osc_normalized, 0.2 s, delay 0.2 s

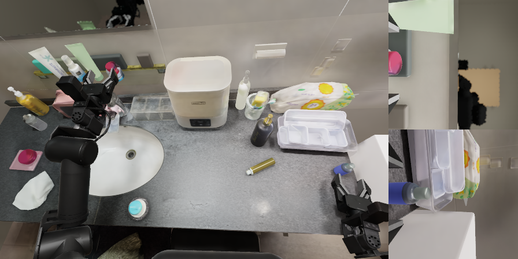R 329 -486 65, 95 -24 -21, -25 -97 0, 67. L 619 405 337, 100 4 2, 4 -100 1, 75. Camera 153 3 792, 46 11 -88, 6 -99 -10

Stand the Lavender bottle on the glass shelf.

[0.042, -0.010, -0.001, 0.000, 0.000, 0.000, -0.26, 0.000, 0.000, 0.000, 0.000, 0.000, 0.000, -0.44]
